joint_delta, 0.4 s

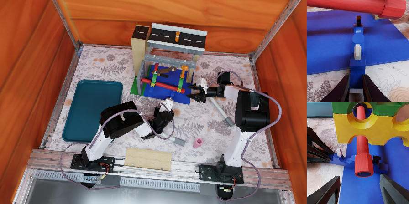R joints 2 116 67 -17 -69 -69, 398 -144 83, 13 94 -32, 99 -12 6, 49. L joints -59 124 47 52 -39 -16, 339 -40 26, 90 -28 -34, -29 -96 0, 17. Camera -135 19 940, 47 2 -88, 8 -100 2

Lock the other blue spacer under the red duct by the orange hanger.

R507514496528507522501 L500500500500500500483
